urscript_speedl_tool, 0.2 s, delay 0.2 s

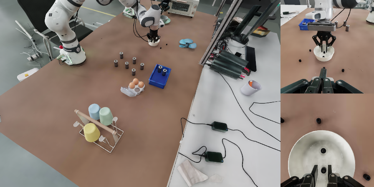R 174 737 1166, 11 97 23, 92 0 -40, 24. L 254 568 1428, -31 50 -81, -93 0 36, 0. Camera 769, 5 82 58, 100 -6 0

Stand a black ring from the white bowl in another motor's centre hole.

speedl(in_tool([-0.001, 0.000, 0.006, 0.00, 0.00, 0.00]), a=5) # right
rq_move(186) # right
speedl(in_tool([0.000, 0.000, 0.000, 0.00, 0.00, 0.00]), a=5) # left
rq_move(254) # left
